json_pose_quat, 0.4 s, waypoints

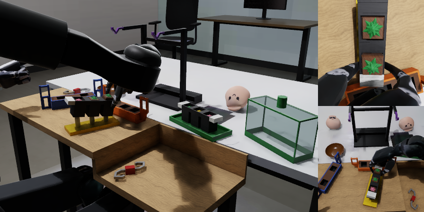R 437 -8 68, -28 16 -95, 26 96 8, 35, tips -3 92 169, -5 145 185, -15 93 120, -33 96 122, -55 97 119. L 320 254 167, 38 -91 14, 84 40 36, 90, tips -3 89 162, -3 198 157, 8 104 106, 27 105 107, 46 109 110. Camera -155 -801 418, 67 66 -34, 70 -72 -1
{"right": {"position": [0.437, -0.008, 0.068], "rotation": [0.148, -0.122, -0.979, -0.061], "gripper": 0.035, "thumb": [-0.003, 0.092, 0.169], "index": [-0.005, 0.145, 0.185], "middle": [-0.015, 0.093, 0.120], "ring": [-0.033, 0.096, 0.122], "little": [-0.055, 0.097, 0.119]}, "left": {"position": [0.320, 0.254, 0.167], "rotation": [0.696, 0.459, 0.467, -0.295], "gripper": 0.090, "thumb": [-0.003, 0.089, 0.162], "index": [-0.003, 0.198, 0.157], "middle": [0.008, 0.104, 0.106], "ring": [0.027, 0.105, 0.107], "little": [0.046, 0.109, 0.110]}}

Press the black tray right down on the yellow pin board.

{"right": {"position": [0.436, -0.008, 0.066], "gripper": 0.000, "index": [-0.004, 0.145, 0.185]}, "left": {"position": [0.314, 0.233, 0.175], "rotation": [0.670, 0.522, 0.451, -0.276]}}
